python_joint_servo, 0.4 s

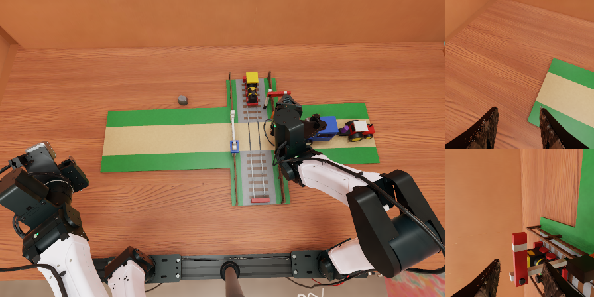R joints 23 99 41 33 30 103, 439 -157 122, 92 -16 -37, -36 6 -93, 37. L joints 41 52 36 -21 13 9, 251 420 183, 73 35 -58, 43 -90 0, 41. Camera 61 35 795, 34 -1 -94, -3 -100 0
right.servo_j([0.409, 1.726, 0.710, 0.576, 0.517, 1.802])
right.gripper.move(0.037)
left.servo_j([0.713, 0.900, 0.623, -0.359, 0.219, 0.158])
left.gripper.move(0.041)

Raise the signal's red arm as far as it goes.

right.servo_j([0.349, 1.824, 0.788, 0.600, 0.476, 1.764])
left.servo_j([0.713, 0.897, 0.623, -0.359, 0.219, 0.158])
left.gripper.move(0.042)
